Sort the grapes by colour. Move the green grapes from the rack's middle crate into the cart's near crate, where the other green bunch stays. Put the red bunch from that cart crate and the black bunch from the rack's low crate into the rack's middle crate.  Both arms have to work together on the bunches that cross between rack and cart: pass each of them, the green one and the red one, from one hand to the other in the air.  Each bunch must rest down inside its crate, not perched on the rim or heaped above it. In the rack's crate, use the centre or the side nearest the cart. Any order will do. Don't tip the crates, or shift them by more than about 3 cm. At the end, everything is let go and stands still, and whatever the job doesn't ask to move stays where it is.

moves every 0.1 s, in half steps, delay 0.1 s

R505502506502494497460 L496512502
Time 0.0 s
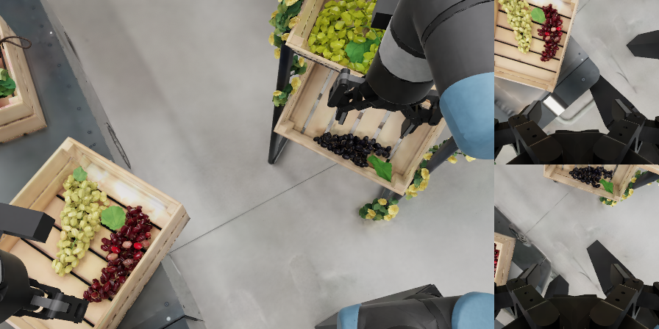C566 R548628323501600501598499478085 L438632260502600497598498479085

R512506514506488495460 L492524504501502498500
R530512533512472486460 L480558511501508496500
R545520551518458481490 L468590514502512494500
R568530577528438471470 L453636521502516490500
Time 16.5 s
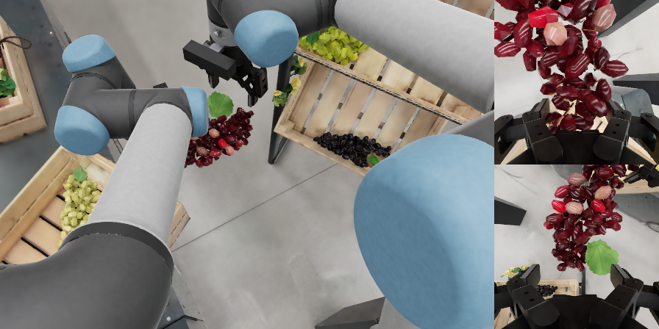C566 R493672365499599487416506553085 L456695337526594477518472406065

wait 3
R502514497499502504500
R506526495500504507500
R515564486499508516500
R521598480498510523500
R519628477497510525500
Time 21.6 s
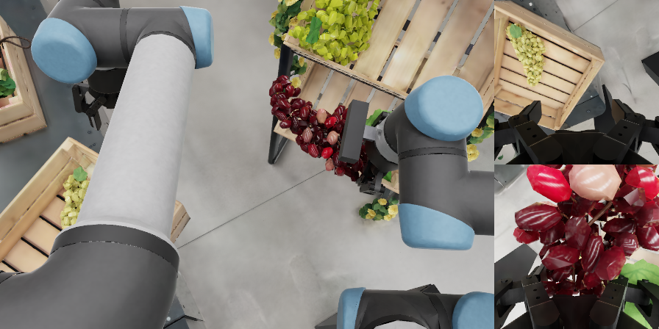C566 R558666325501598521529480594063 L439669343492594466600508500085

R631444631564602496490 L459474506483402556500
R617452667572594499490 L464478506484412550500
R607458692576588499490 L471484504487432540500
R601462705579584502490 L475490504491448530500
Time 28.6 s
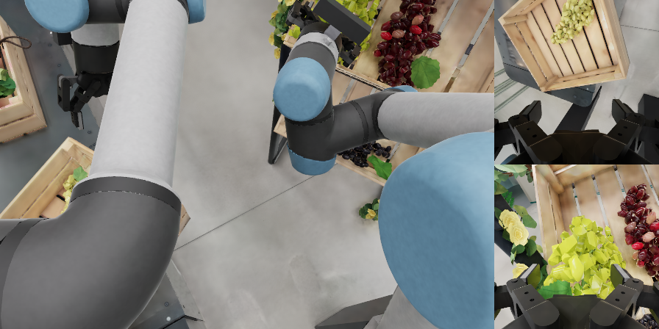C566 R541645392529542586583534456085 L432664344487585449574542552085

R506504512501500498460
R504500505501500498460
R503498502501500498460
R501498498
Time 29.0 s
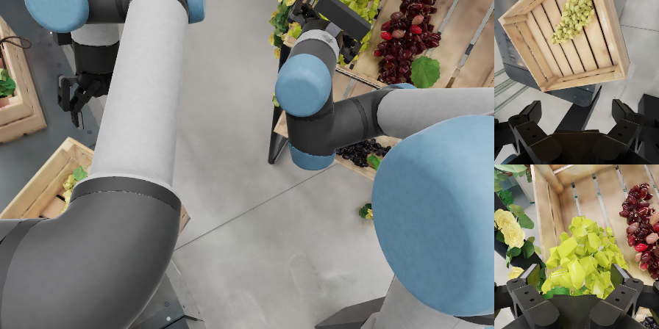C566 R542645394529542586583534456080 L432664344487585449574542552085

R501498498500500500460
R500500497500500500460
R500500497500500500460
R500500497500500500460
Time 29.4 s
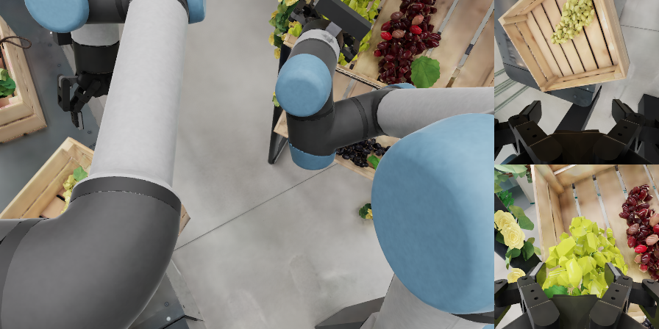C566 R542645394529542586583534456070 L432664344487585449574542552085

hold
R502490490503496500490
R507482480506492499490
R510464465509484494490
R513448450513476492490
R512420428515466486490
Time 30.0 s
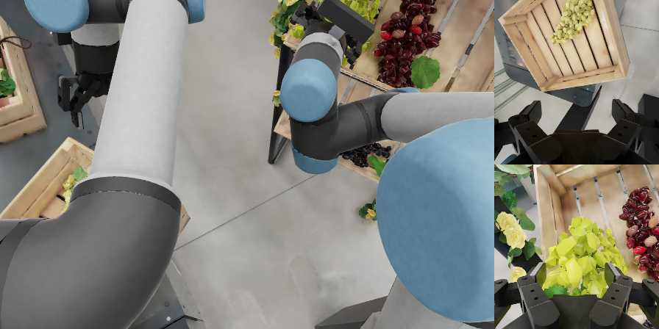C566 R542644392527540588585534459070 L432664344487585449574542552085

R508396408517460480490
R501378391516452477490
R494366379517448473490
R474374367509442477490
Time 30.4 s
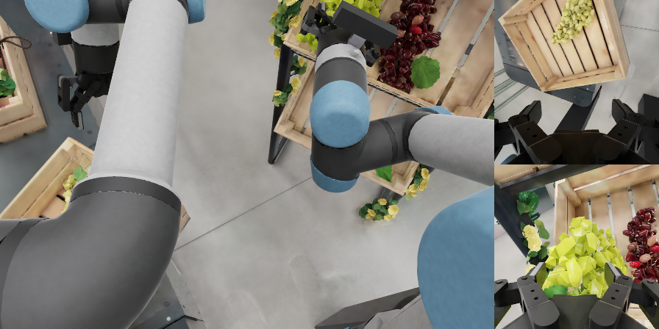C566 R543633382514533593592529475070 L432664344487585449574542552085

R454386360501436481490
R417432364482432495490
R384476370464428506490
R353532385452430516490
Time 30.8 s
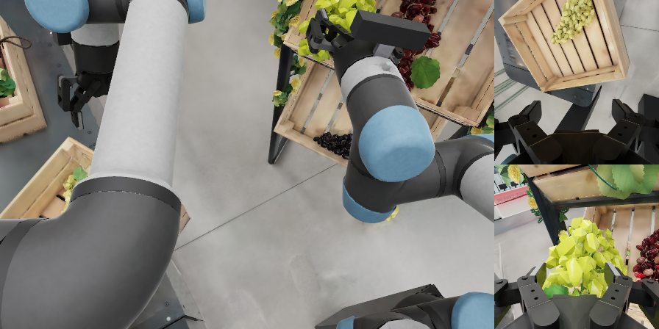C566 R538619366492533594597522500070 L432664344487585449574542552085

R334574399445432523490
R324608416450436523490 L508500506
R322630429455438522490 L518498510
R325646443465442522490 L543494525
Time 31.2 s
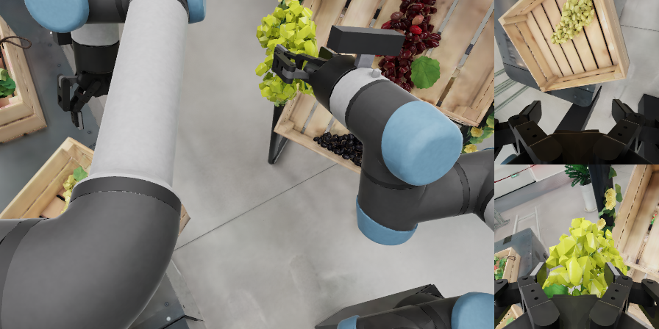C566 R519626354464549579592532522069 L432664344487585449574542552085

R328658453472444519490 L567492537
R331666460480446518490 L589488550
R333670464486448517490 L607486560
R336674466490450515490 L618484565
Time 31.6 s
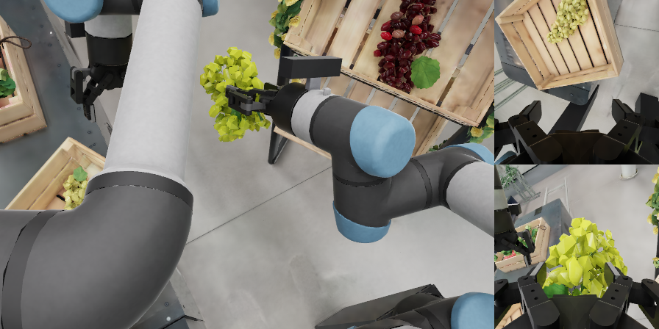C566 R498645349443555561582543538069 L439663348487585449574542552085

R338674467491450516490 L624484567
R351660472494454513490 L622484566
R364646475494458513490 L619484564
R393616479496466509490 L597488553
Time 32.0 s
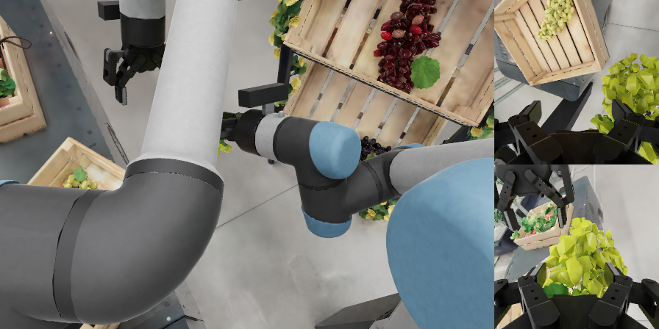C566 R479665345429553546570550552069 L453661356487585449574542552085

R418588484497474508490 L578490542
R446558489498484506490 L552494527
R467534494499490504490 L533498516
R481516496 L519500508
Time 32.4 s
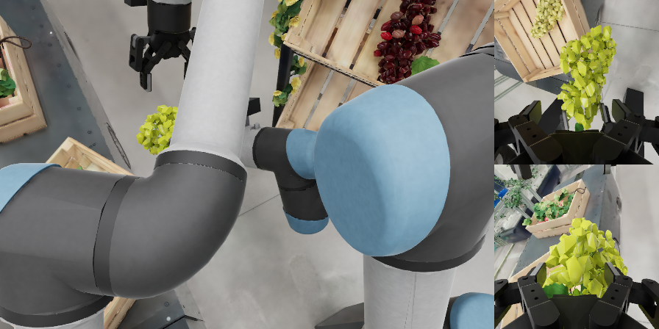C566 R469677343422551536562553558069 L463659361487585449574542552085

R488508499 L509502504
R493502500 L506502502
R494500501
hold
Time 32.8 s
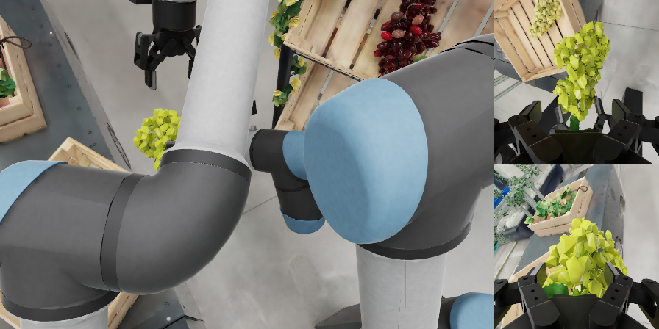C566 R467679343421551535560554559069 L464659362487585449574542552085

hold
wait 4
L493510495
L491520491498500499500
L483548479492498497500
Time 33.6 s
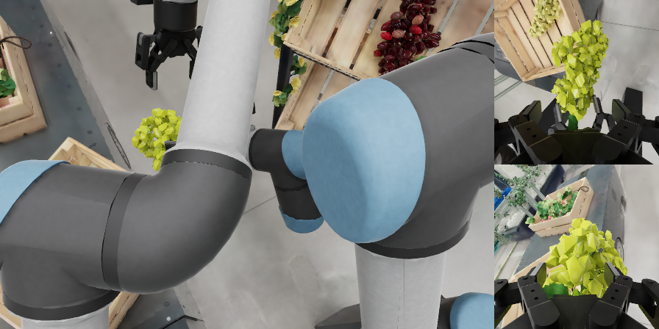C566 R466679343421550535560554560069 L465660362487585449574542552085

L477572467489498495500
L476592451489498495500
L475608438491498496500
L477604435495498497500
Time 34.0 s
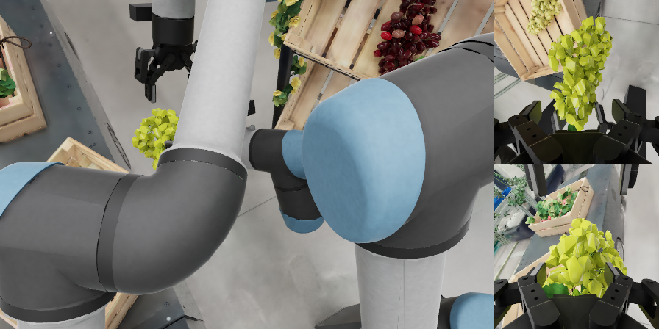C566 R466679343421550535560554559069 L463668359489583446575543551085

L481596436
L485576445
L489558456
L492534470
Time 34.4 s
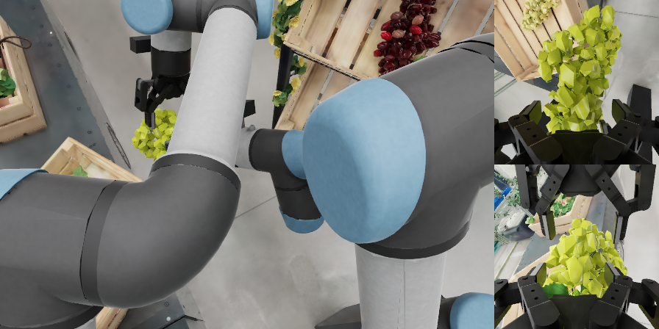C566 R467679343421550535560554559069 L460681351490582444575544550085

L494518481
L497506490500500500460
L498498496500500500460
L498496499500500500460
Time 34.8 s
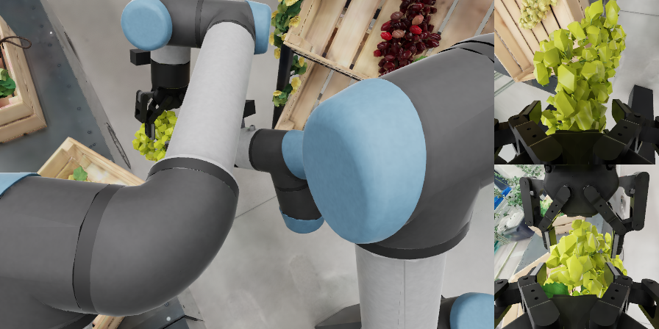C566 R467679343421550535560554559069 L460685349490582444575543550085

L498494499
L500494500502500501460
L500494500502500501460
L500494500502500501460
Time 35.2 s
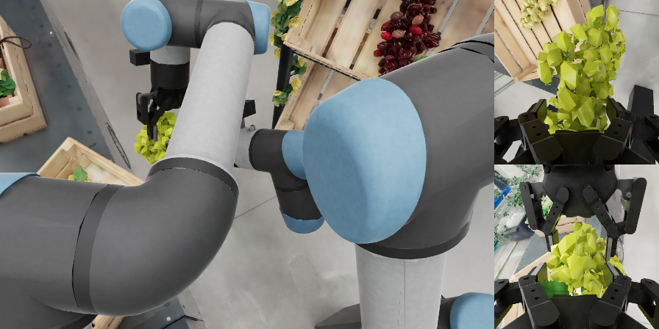C566 R467679343421550535560554559068 L460684348490582444575544550071

L500496500500500500460
hold
hold
R502502501501500498517
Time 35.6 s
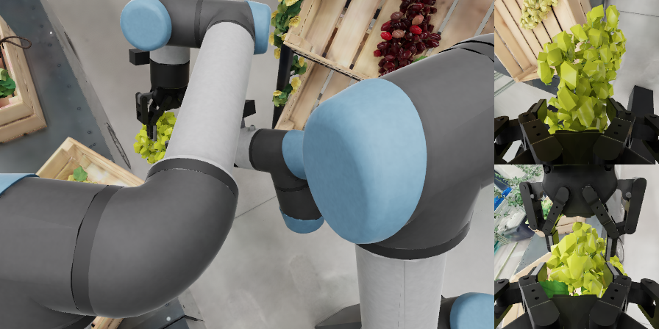C566 R467678343421550535560554560068 L460684348490582444575544550071

R503502500501500498517
R503502500501500498517
R503500500500500500517
R511496495500500500517
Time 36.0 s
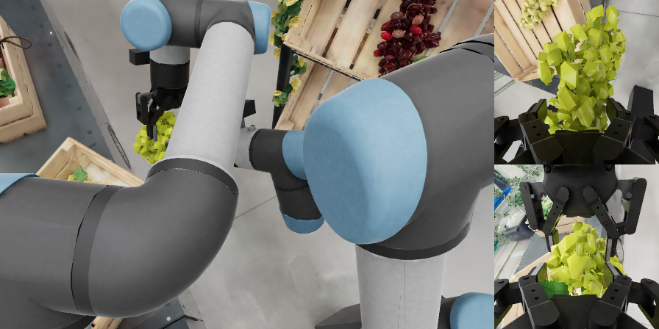C566 R467678343421550535560553560082 L460684348490582444575544550071

R520490492
R545472480500500497500
R568458472500498497500
R580450473504488488483 L490500493506500495490
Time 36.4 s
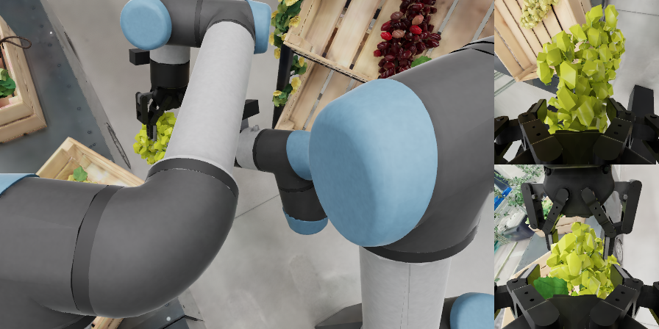C566 R470676342421550535560553560085 L460684348490582444575544550071

R585446479508480479483 L480500483510500490490
R573454493513466468483 L452500457522500472490
R563460508517456455490 L427500434534498458490
R551468518518450449492 L392504403548498438490
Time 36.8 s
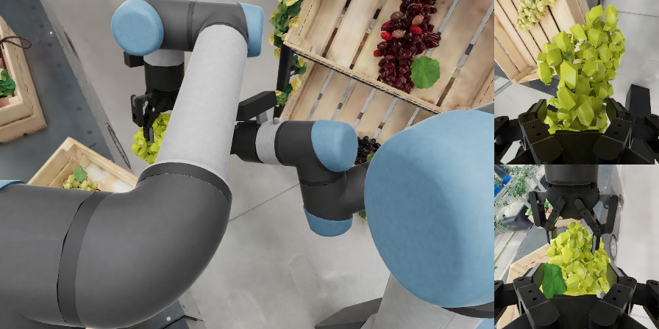C566 R480670340424557530559544568068 L456684346496586448577535553071

R543470525522444444500 L368508378561498423490
R540472530523442443500 L351522361571498413490
R538472534524440441500 L341534350578498406490
R536472535522440440500 L341556350581498405490
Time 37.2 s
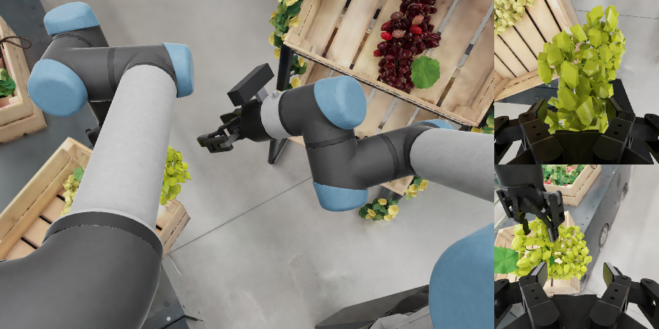C566 R484667343432570520552526582068 L442685334522592467582501557071

R536472535522440440500 L344574349582498404490
R535470534522440440500 L350594356580496407490
R535470534522440440500 L353610361577496410490
R534472536523442443500 L369616374568496421490
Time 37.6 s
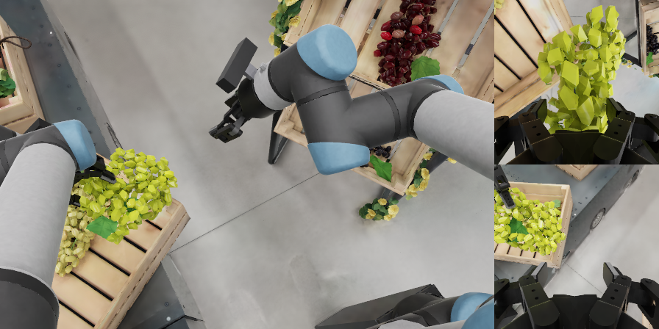C566 R489664348447584513534507594068 L423693316559581496571451550071

R532472535522444444500 L382616386561494430490
R527476528518454454500 L409598410545494446490
R520482524514462463500 L432578433536496459490
R512490514508474474500 L457552457521496473490
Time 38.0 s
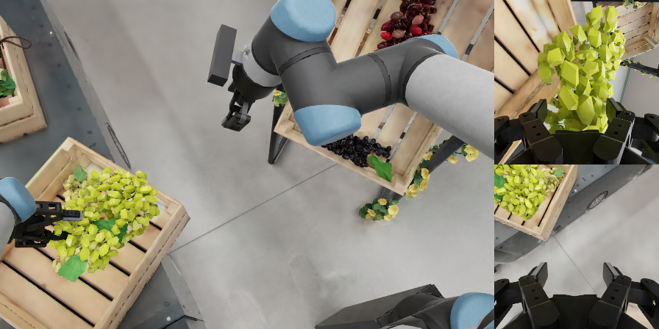C566 R493661352465593511512492599068 L409705303580558515551421534071

R506494509504484483500 L477534474513498485490
R502498504501492491500 L489520485506498492490
L496514492
L499510494
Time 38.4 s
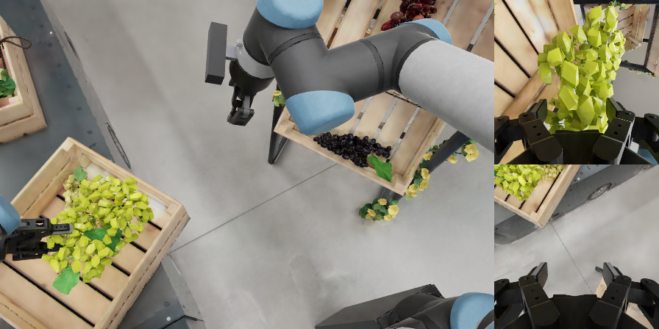C566 R494660353472595511503489599068 L405710299584550520544415528071

L500508497
L500506497
L501504498
hold
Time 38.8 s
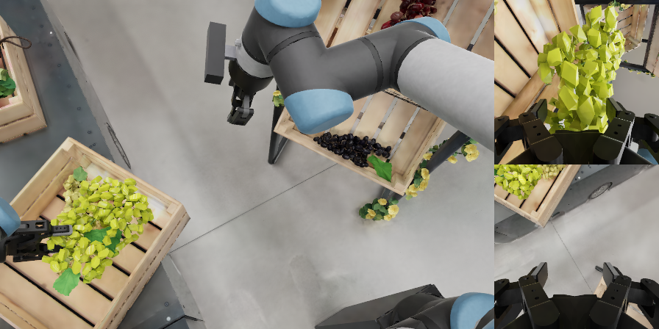C566 R494660354473596511502489599068 L404711299584550521543414528071

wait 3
L501510498
L503520500
L504550498502500501490
L507576497
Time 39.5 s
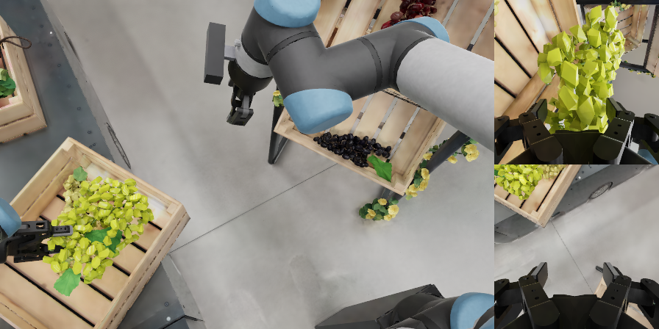C566 R494660353473596511502489599068 L404712299584550521543414528070

L510606497503498502490
L511626495
L512632494503498502490
L513630492
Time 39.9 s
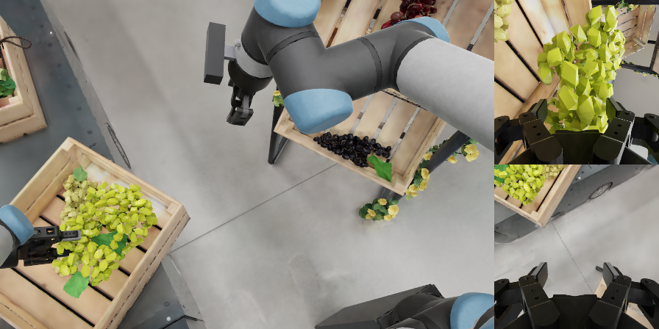C566 R494660353473596511502489599068 L405723298584550522544414527070

L513620492
L513612492
L511594495
L507578497
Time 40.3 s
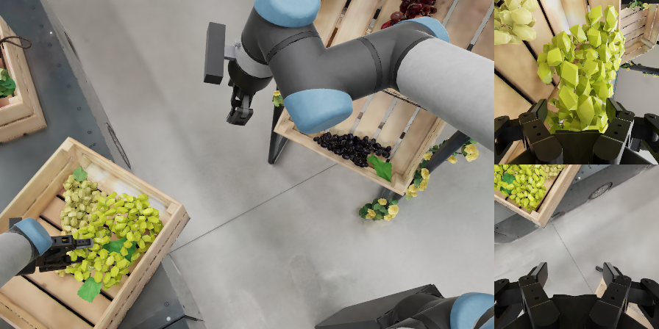C566 R494660354473596511502489599068 L407739297583550523544414527070

L504562501
L502550501
L500534503
L500522503
